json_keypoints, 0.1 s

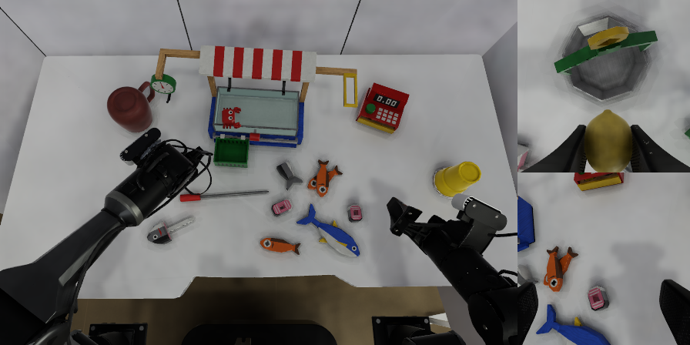R 238 -283 168, 70 8 -71, -27 -89 -37, 90. L 340 172 82, 23 18 -96, 69 -72 3, 29. Camera 127 2 757, 31 -1 -95, -2 -100 0
{"right": {"points": [153.2, -292.7, 252.7, 252.6, -234.4, 188.5, 222.7, -331.6, 147.6]}, "left": {"points": [312.7, 150.4, 196.8, 357.5, 154.4, 82.9, 323.3, 189.9, 81.3]}}

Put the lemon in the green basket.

{"right": {"points": [153.3, -292.7, 252.7, 252.6, -234.8, 188.3, 222.9, -331.5, 147.8]}, "left": {"points": [318.5, 127.5, 209.5, 363.1, 124.6, 95.9, 340.0, 162.5, 94.6]}}
